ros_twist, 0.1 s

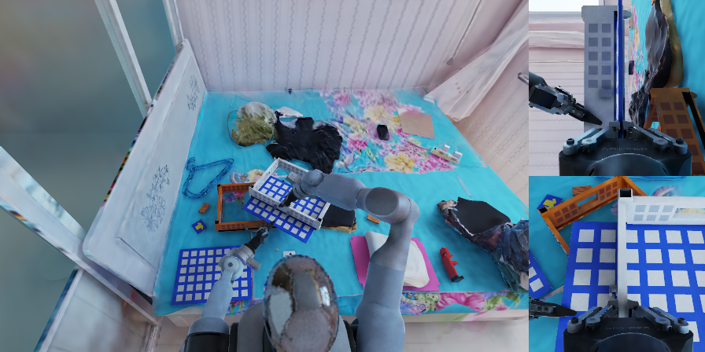R 626 -24 198, 26 40 -88, 84 -55 0, 12. L 555 12 157, 77 -64 0, 1 1 -100, 5. Camera -120 66 1236, 67 -1 -74, -2 -100 0

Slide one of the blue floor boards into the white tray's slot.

right_twist: {linear: {x: 0.000, y: 0.000, z: 0.000}, angular: {x: 0.00, y: 0.00, z: 0.00}}
right_gripper: {position: 0.000}
left_twist: {linear: {x: 0.063, y: -0.036, z: 0.000}, angular: {x: 0.00, y: 0.00, z: 0.00}}
left_gripper: {position: 0.000}
